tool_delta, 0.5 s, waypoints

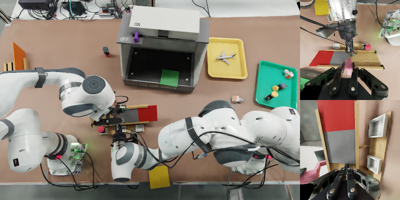R -199 951 225, -21 46 86, 2 88 -47, 0. L -190 833 237, 1 100 0, -100 1 -9, 26. Camera 1042, -1 94 35, 100 1 0

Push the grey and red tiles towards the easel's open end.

R501505497500501499500 L503503512499501500474
